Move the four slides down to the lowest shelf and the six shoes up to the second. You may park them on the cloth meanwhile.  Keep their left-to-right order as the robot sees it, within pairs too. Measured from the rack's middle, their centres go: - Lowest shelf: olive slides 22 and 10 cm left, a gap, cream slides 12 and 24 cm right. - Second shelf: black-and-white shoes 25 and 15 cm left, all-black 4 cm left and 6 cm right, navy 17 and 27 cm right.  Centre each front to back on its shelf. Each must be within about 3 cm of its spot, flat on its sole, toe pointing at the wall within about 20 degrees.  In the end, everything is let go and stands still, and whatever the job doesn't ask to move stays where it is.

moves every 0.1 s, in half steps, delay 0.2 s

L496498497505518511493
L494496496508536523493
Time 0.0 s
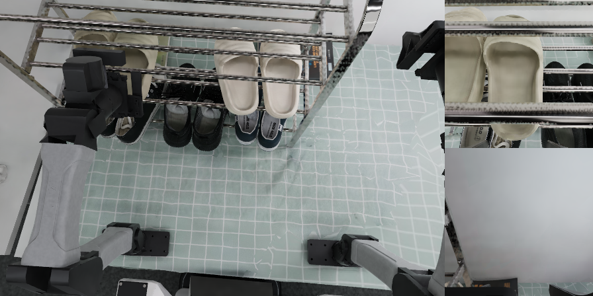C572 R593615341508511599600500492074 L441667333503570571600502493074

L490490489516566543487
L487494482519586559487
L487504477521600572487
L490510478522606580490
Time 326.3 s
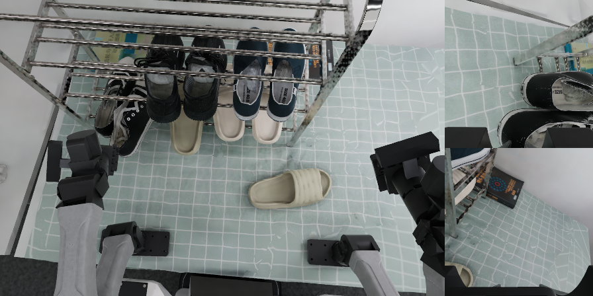C572 R594661294507559581588459523049 L425696310467576556521448583015

L498488514507498501490
L498488514507498501490
L498490514507500501490
L504492498506506499490
L507492481503512496490
L506494462502520495490
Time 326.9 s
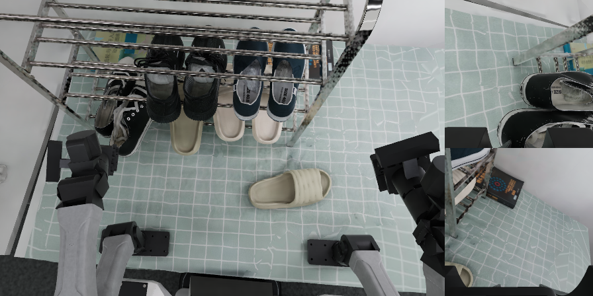C572 R594661294507559581588459523049 L425696310467576556521448583015

L508500447497530495490
L502486439493542499490
L500468438490552502490
L495466443487558500490
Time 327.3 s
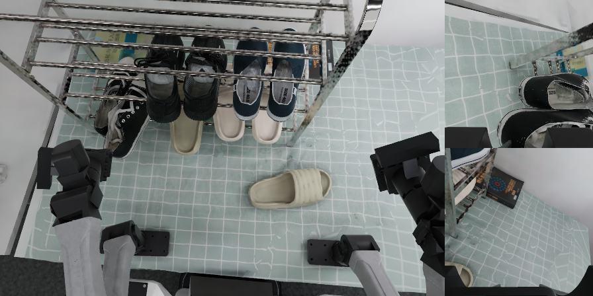C572 R594661294507559581588459523049 L422692306469572562525443578015

L494458450490562498490
L492464455492562497490
L494472454493562494490
L497480451496560491490
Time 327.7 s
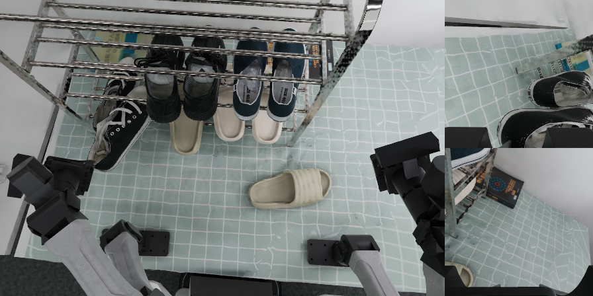C572 R594661294507559581588459523049 L413687297475573563538447576015

L499482452499558489490
L498482454507556486490
L499480461514554482490
L490474469528544480490
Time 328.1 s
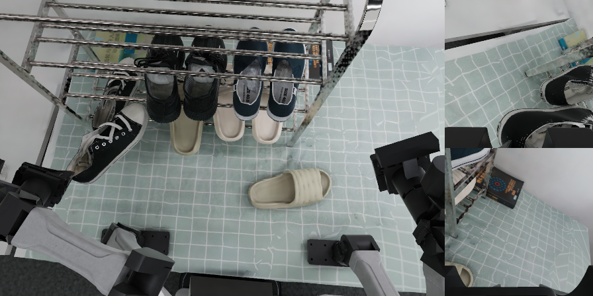C572 R594661294507559581588459523049 L402684288482575563552453571015

L484468476542536480490
L476452487556516478490
L466438498566500476490
L482428513560484463490
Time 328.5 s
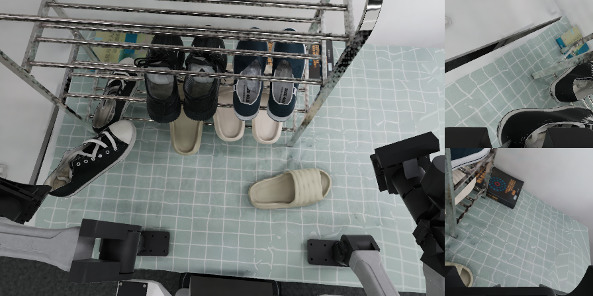C572 R594661294507559581588459523049 L390683279488571570561450561015

L496424524551474449490
L520436533536482454490
L533452533526490457490
L540470530521496459490
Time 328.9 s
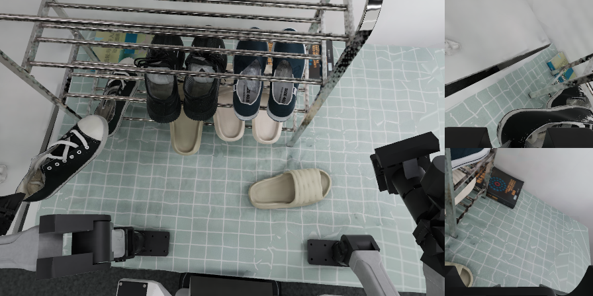C572 R594661294507559581588459523049 L379677276482557580556440556015

L544476528520498462490
L543478526518500463490
L543478526519500465490
L543478526519500465490
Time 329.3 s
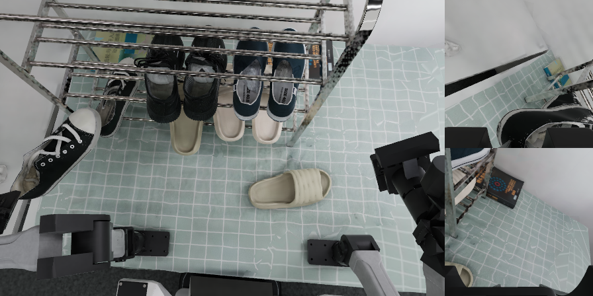C572 R594661294507559581588459523049 L378675276481556580553437557015

L543478526519500465490
L543478526519500465490
L543478526519500465490
L543478526519500465490
L543478526519500465490
L543478526519500465490
L543478526517502465490
L543478526518502467490
L542478524518500467490
L542478524518500467490
L543478526517502465490
L543478526518502467490
L542478524518500467490
L542478524517500465490
L543478526518502467490
L543478526518502467490
L542478524517500465490
L542478524518500467490
L542478524518500467490
L542478524518502467490
L543478526518502467490
L543478526518502467490
L535476519516498468490
L525472510515494471490
L545460525518492454490
L566450537521488437490
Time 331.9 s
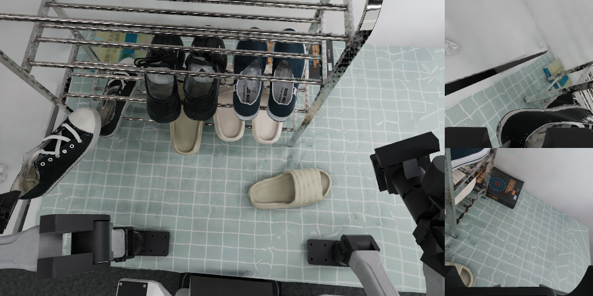C572 R594661294507559581588459523049 L378675276481556580552436557015

L586460550512478432490
L598470558502472433490
L607462573496470444490
L601460578492466455490
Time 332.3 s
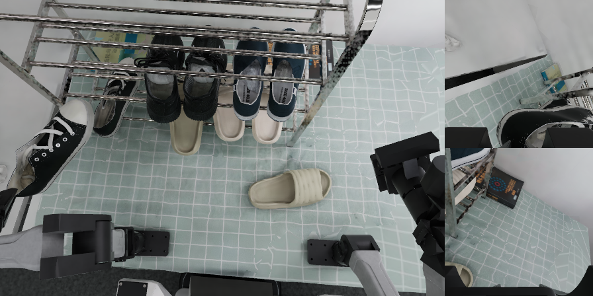C572 R594661294507559581588459523049 L380671278480557579542432560015

L588466578492464464490
L573474574492460468490
L564480569492460473490
L553478566492458479490
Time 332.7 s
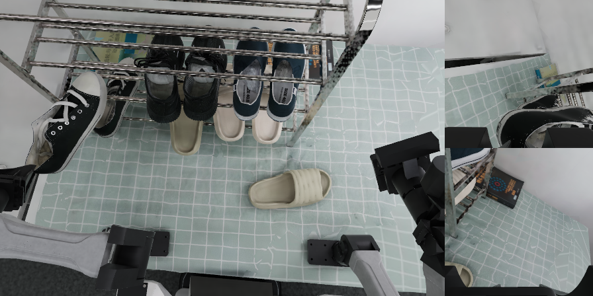C572 R594661294507559581588459523049 L394663290475563574534434567015

L546478565492460484490
L541472563495460489490
L536472563494462492490
L531474565494464492490
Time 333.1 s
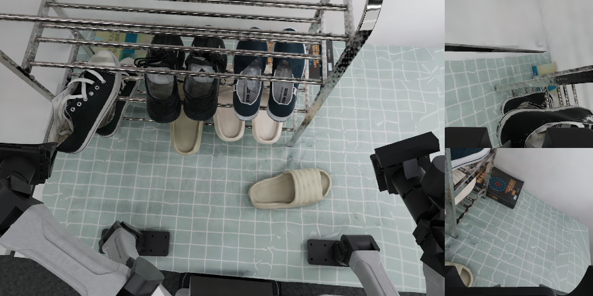C572 R594661294507559581588459523049 L406660302471568568525437574015

L529484562491466491490
L533496555486468489490
L534500548485470492490
L534496544488474494490
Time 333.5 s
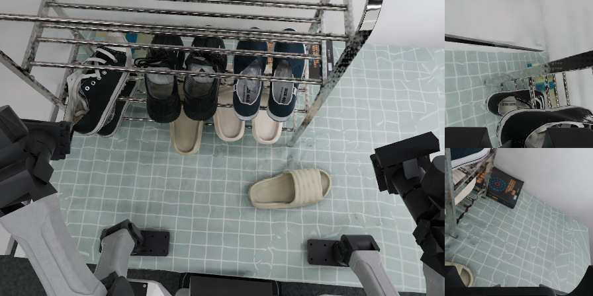C572 R594661294507559581588459523049 L415657313467570563520440577015

L528492540492476497490
L525492539493476499490
L523492540495478498490
L524494542496480500490
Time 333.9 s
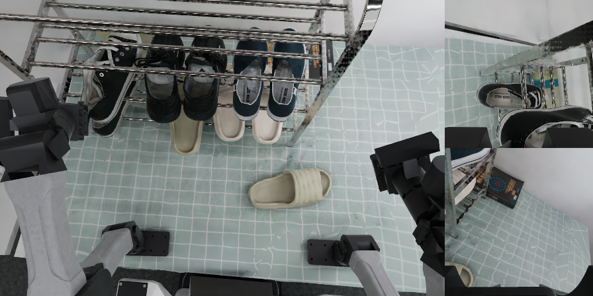C572 R594661294507559581588459523049 L422657321466574558514443581015

L522498536496484500490
L519500531495488503490
L512514525495490503490
L507526523496492502490
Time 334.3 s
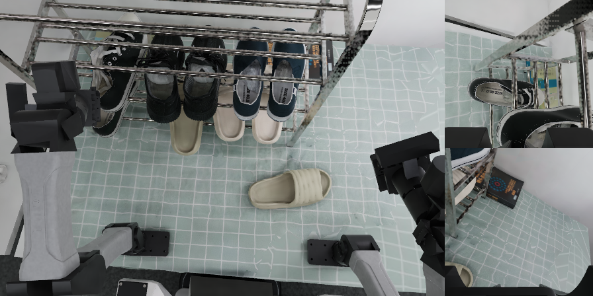C572 R594661294507559581588459523049 L427657328464575555510444583015

L502528508492496502490
L502532499488498503490
L502526499490498502490
L502522499490498502490
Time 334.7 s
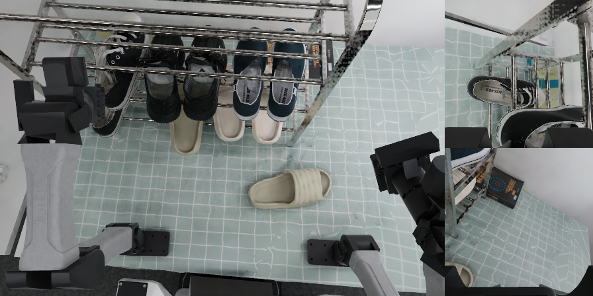C572 R594661294507559581588459523049 L428659330463576553508446584015

L502520499491498504490
L503520501493500503490
L503520501493500503490
L503518501493500503490
L503514501493500503490
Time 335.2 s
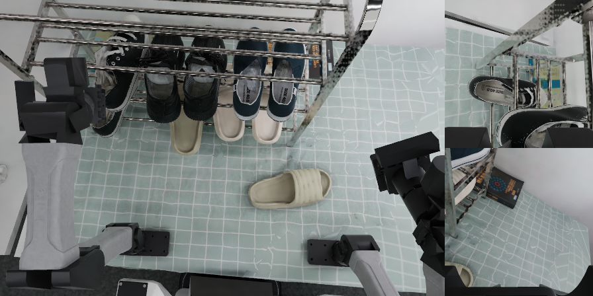C572 R594661294507559581588459523049 L428660330463577552508447584015

L503514501495500503490
L503514501495500503490
L503512501495500503490
L503512501495500503490
L503512501495500503490
L503512501495500503490
L503512501495500503490
L503512501495500503490
L501512502495498503490
L501512502495498503490
L501512502
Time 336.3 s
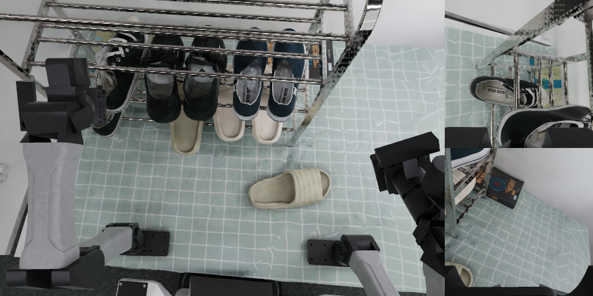C572 R594661294507559581588459523049 L428660329462577552509447584015

L501512502
L500512500
L500512500
L500510500
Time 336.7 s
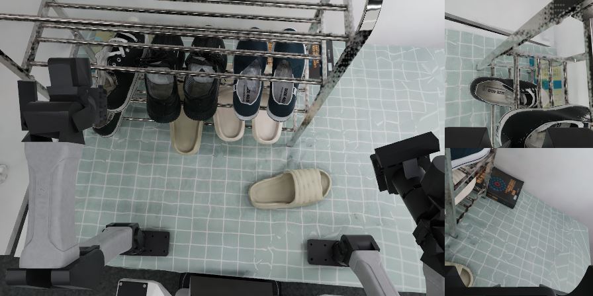C572 R594661294507559581588459523049 L428660330461576552509447585015

L500510500
L500510500
L500510500
L502506499493498499516
L501500497490498498516
L500500496490500498535
L498506487487500500518
L499510478487502500509
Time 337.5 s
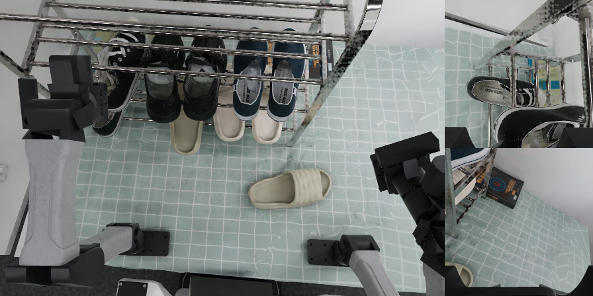C572 R594661294507559581588459523049 L429659331461576552508446584036

L498510477485502501500
L500512476485502501500
L499512474485502501500
L499514474485502501500
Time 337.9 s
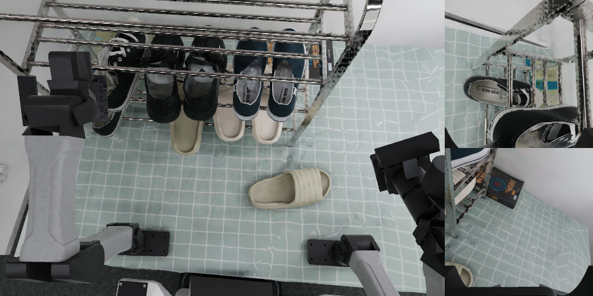C572 R594661294507559581588459523049 L429659333461576553507446584050

L501504464487502502500
L502492453492500502500
L510474442496500502500
L517458428499500503500
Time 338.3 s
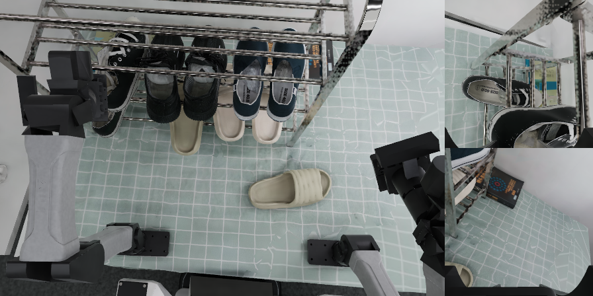C572 R594661294507559581588459523049 L429658333461576553507445583050

L515466414499504503500
L508484404495506504500
L489518417499518507500
L478552435501534511500
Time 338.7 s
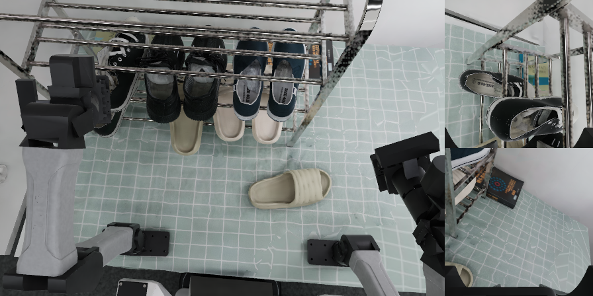C572 R594661294507559581588459523049 L433652329463572559507439579050

L456602454501536515500
L443620474507536519500
L446632484507532519500
L452628492507528519500
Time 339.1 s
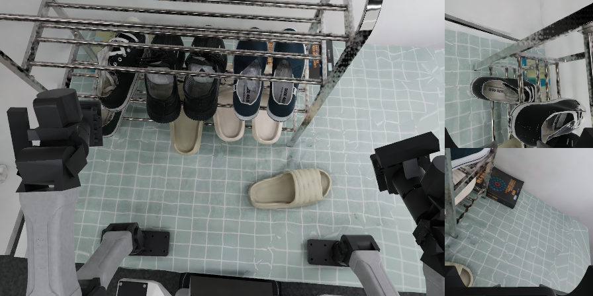C572 R594661294507559581588459523049 L426661319464568564512436576050

L470598492502520513500
L482576486496514506500
L495536489497512504500
L500518487497510504500
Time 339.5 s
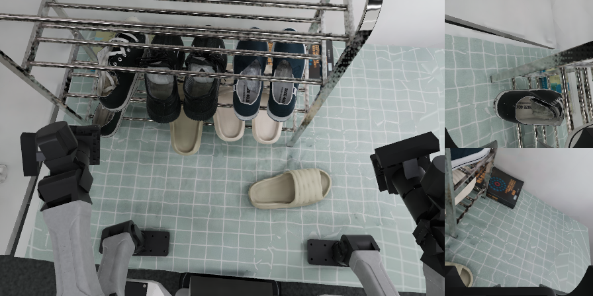C572 R594661294507559581588459523049 L417683316464567565518437576050

L507512486495510503500
L508514483492510502500
L508518481490510502500
L508520479489510501500
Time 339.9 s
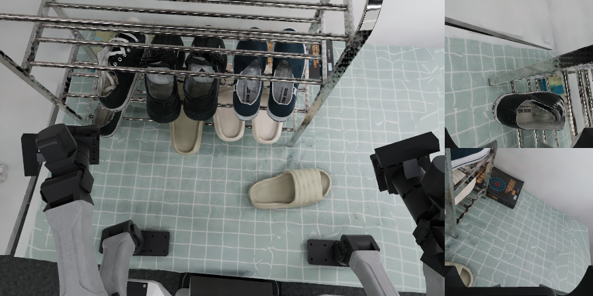C572 R594661294507559581588459523049 L416684317463565567519435574050

L508520479489510501500
L509520478489510501500
L507520477489508501500
L507520477489508501500
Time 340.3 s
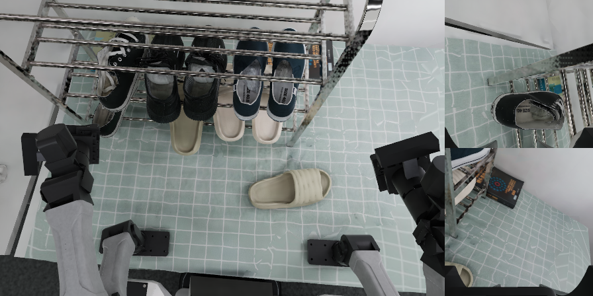C572 R594661294507559581588459523049 L416684318464565567520435573050

L507520477489508501500
L507520477489508501500
L507520477489508501500
L507520477489508501500
L508522479489506501500
L507522481488506499500
L506520484490504498500
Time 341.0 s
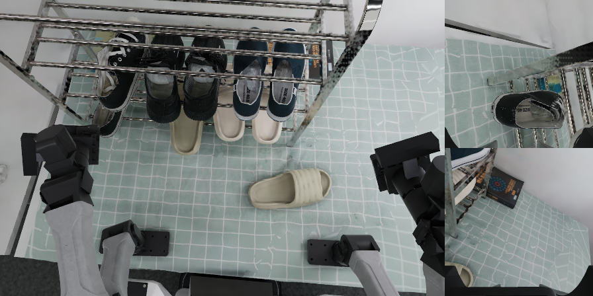C572 R594661294507559581588459523049 L416684317464564568522435573050

L506518484490502498500
L507518486490500498500
L505516487490500498500
L505516487490500498500
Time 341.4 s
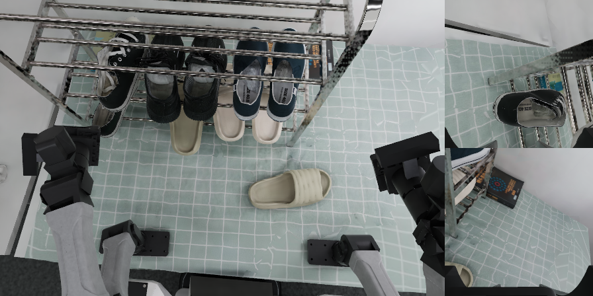C572 R594661294507559581588459523049 L416684317465564568523436573050

L505516487490500498500
L505516487490500498500
L507516486490500498500
L505514487492500497500
L502512490
L501508493
L502506495
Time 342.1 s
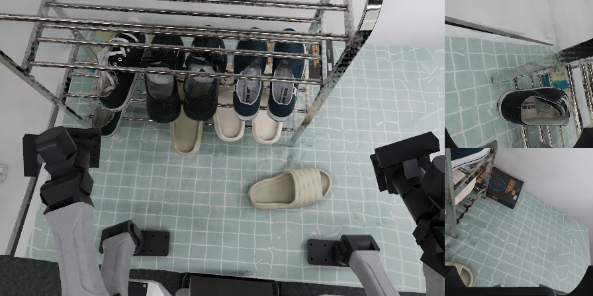C572 R594661294507559581588459523049 L417686315466566566523437574050

L502506495
L495512509500504500500
L489520523504508503500
L477532540504508505500
L466538558507508506500
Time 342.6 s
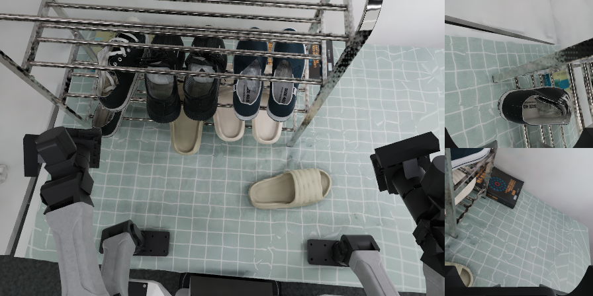C572 R594661294507559581588459523049 L417687315466567566523438575050

L464534564509506505500
L465528561511504504500
L470520554511504504500
L474518548510502502500
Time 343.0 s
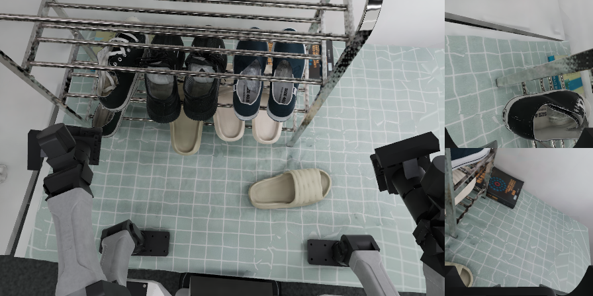C572 R594661294507559581588459523049 L413696320468569565525440576050

L481510535505500502500
L490500527505498502500
L492490521507498501500
L493488519507498501500
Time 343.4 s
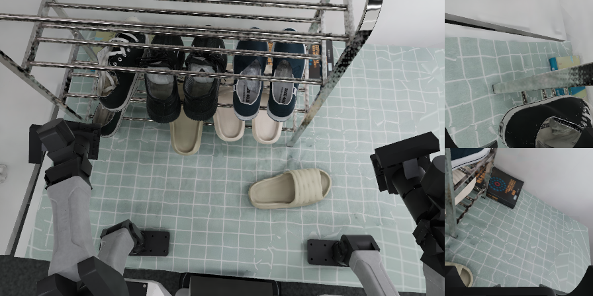C572 R594661294507559581588459523049 L410700324469569565525440576050

L491488518507498501493
L493488519507498501493
L492490517505498502487
L493494512503496501487
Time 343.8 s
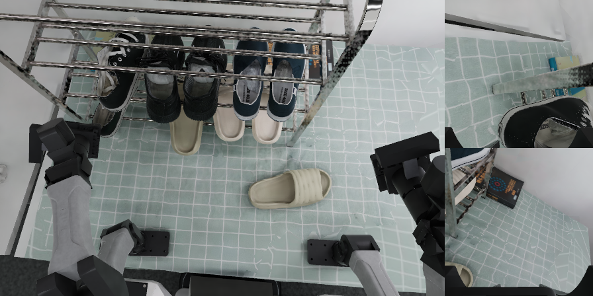C572 R594661294507559581588459523049 L410699325469569566525439575042

L493496512503496501487
L495498509500496500487
L494498510500496500493
L494498510502496499487
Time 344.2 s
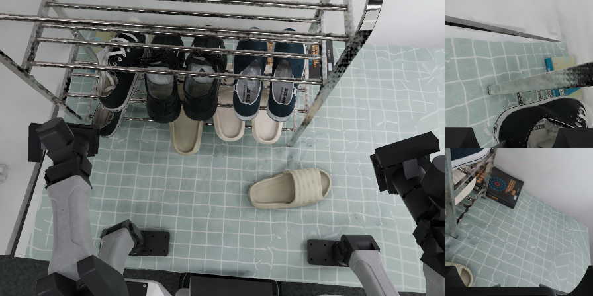C572 R594661294507559581588459523049 L410699326469567567526438574026

L495492513504498500488
L497492512504498500493
L498492514504498500489
L496490515506498499493
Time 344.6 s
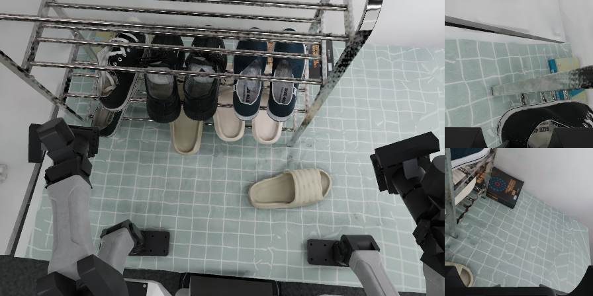C572 R594661294507559581588459523049 L410699325468569565525440576019

L496490515506498499493
L496490515506498499493
L496490515506500499490
L497490517506500499490
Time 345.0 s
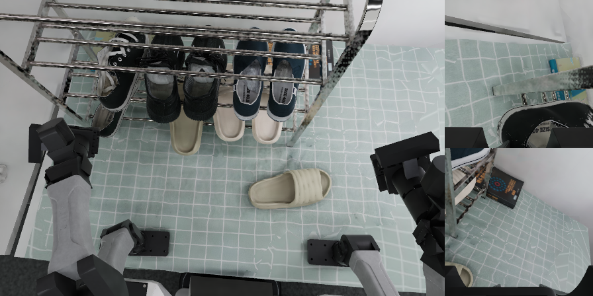C572 R594661294507559581588459523049 L410700325468569565525440576018

L499490516506500499490
L499490516506500499490
L499490516506500499490
L499490516506500499490
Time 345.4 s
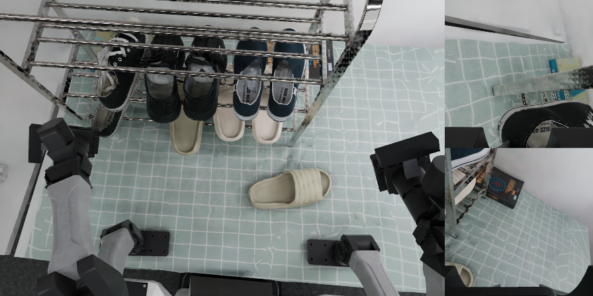C572 R594661294507559581588459523049 L410700325468569565525440576018

L499490516506500499490
L497490517506500499490
L496490515506500499490
L497484512504498498490
L498480510500496496490
L497476508497496495490
L494476501495492494490
L493476494492490493490
L490474489489488492490
L491476491492488493490
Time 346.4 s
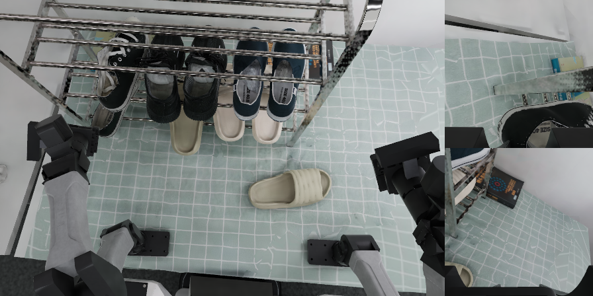C572 R594661294507559581588459523049 L410699325469572562524443578018

L489472492495490494490
L489468492497492495490
L488468494499492494490
L490470494503496496490
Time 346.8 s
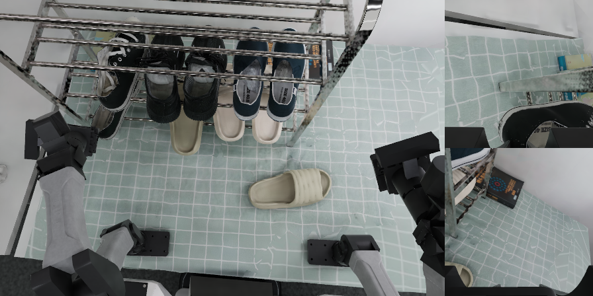C572 R594661294507559581588459523049 L410698323470576557522447582017

L492470493506500499490
L496470491509502500490
L496470491510504502490
L497474488509502500490
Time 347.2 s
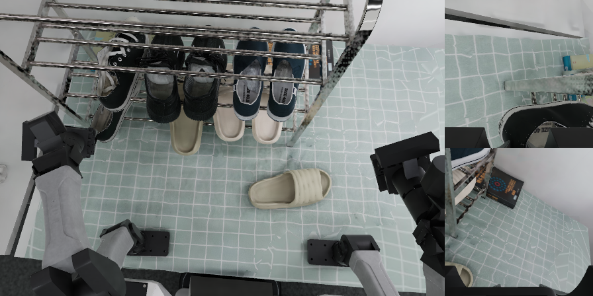C572 R594661294507559581588459523049 L409698321471579555520449584017

L498476486509502500490
L499480485509500500490
L501484484509500500490
L503484488509500500490
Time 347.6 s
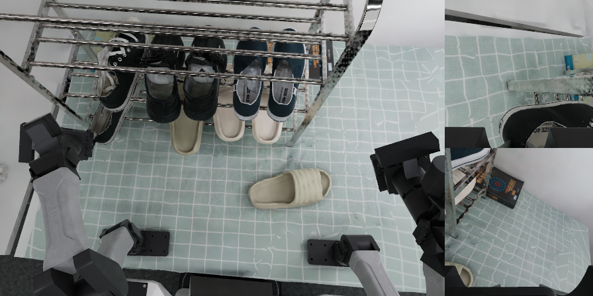C572 R594661294507559581588459523049 L408698319472579555521450584016

L500482487509500500490
L498482486509500500490
L497482484509500500490
L496480482507500501490
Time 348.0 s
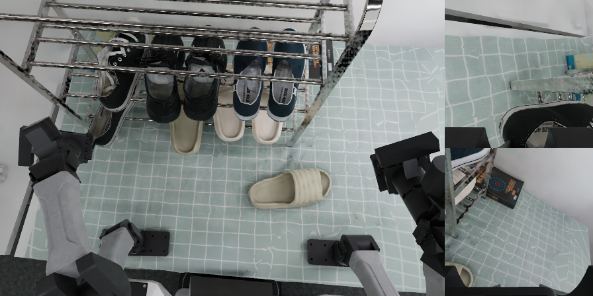C572 R594661294507559581588459523049 L408699318472579555521449584016

L496480482507500501490
L497480484509500500490
L497480484509500500490
L497480484509500500490
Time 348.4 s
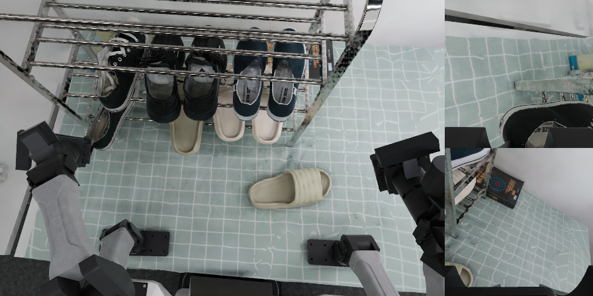C572 R594661294507559581588459523049 L407699315472579554521450584016

L498478487510500502490
L497478493510498502490
L495478498510496502490
L495476503512496501490
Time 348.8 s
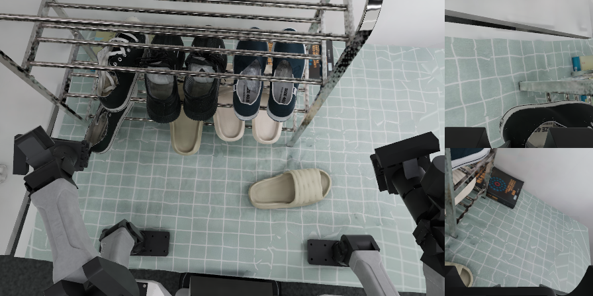C572 R594661294507559581588459523049 L406699312472580554521450584016

L495478503512496501490
L495476503510496502490
L495476503511498504490
L495476503511498504490
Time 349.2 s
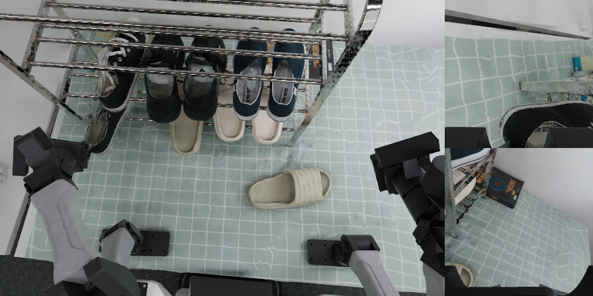C572 R594661294507559581588459523049 L406699312472580554520450584016

L495478503511498504490
L495476504511498504490
L495476504511498504490
L495476503511498504490
L495476503511498504490
L495476504511498504490
L495476504511496504490
L495476504510496502490
L495476504512496503490
L495476504512496503490
L495476504511496504490
L495476504511496504490
L495476504512496503490
L495476504512496503490
L495476504510496502490
L495476504511496504490
L495476504511496504490
L495476504512496503490
L495476504512496503490
L495476504511496504490
L497466495509504500490
L499456485508510498490
L496454453501514493490
L493452428495516489490
L491434405497514493490
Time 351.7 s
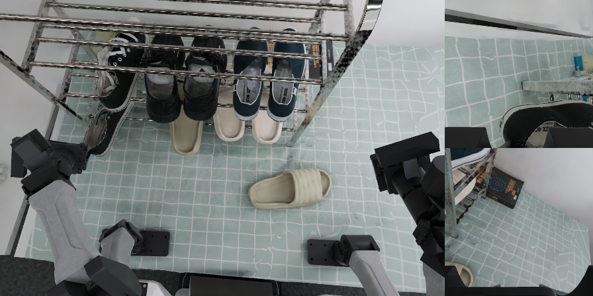C572 R594661294507559581588459523049 L405699310474581553520451585016

L492420393501514497490
L495410396510514502490
L499408405519514507490
L504416425529514506490
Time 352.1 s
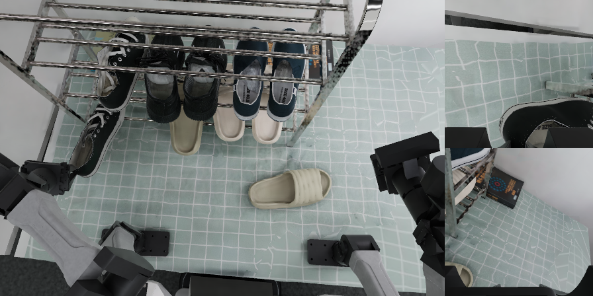C572 R594661294507559581588459523049 L399695292478587545515458589015

L507428439540512505490
L508432456552508507490
L503430470562502510490
L510418502567502515490
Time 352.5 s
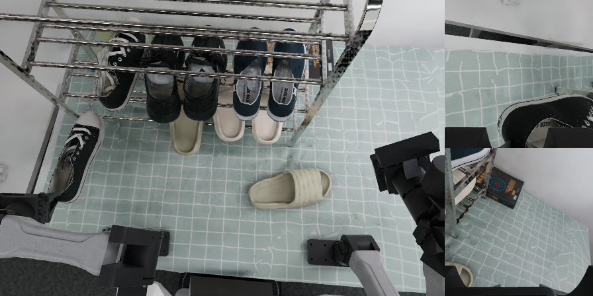C572 R594661294507559581588459523049 L394687274473584548510453588015

L516404525567500519490
L522414543551506518490
L521430545538506515490
L521446541527506510490
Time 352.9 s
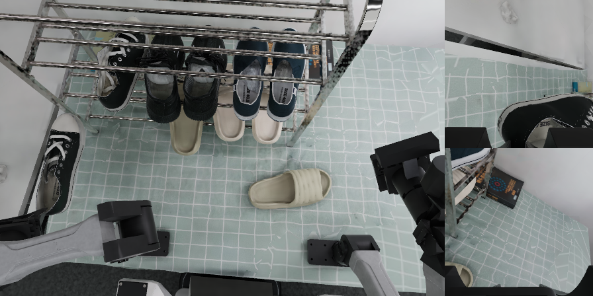C572 R594661294507559581588459523049 L392683266465572560507438578015

L518454534525504506490
L517458532523504502490
L517460532523504502490
L517460532523502502490
